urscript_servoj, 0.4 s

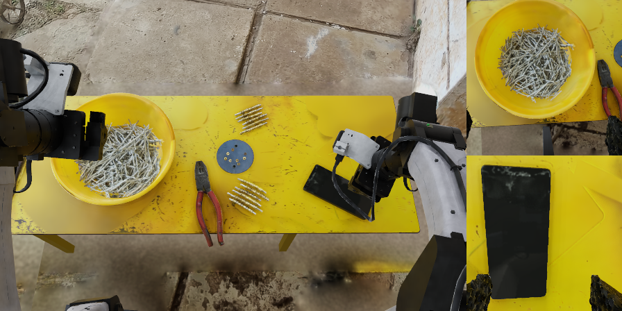R joints -7 95 70 -55 -12 -73, 334 -239 87, 19 18 -96, 91 -41 10, 69. L joints 12 77 100 -85 7 11, 272 269 306, 47 -2 -88, -2 -100 1, 94. Camera 1 1 854, 42 3 -91, 8 -100 0
servoj([-0.1297, 1.6651, 1.2194, -0.9531, -0.2100, -1.2819]) # right
rq_move(67) # right
servoj([0.2014, 1.3383, 1.7367, -1.4836, 0.1175, 0.1883]) # left
rq_move(0) # left

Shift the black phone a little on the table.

servoj([-0.1410, 1.7025, 1.2281, -1.0164, -0.2643, -1.2862]) # right
rq_move(64) # right
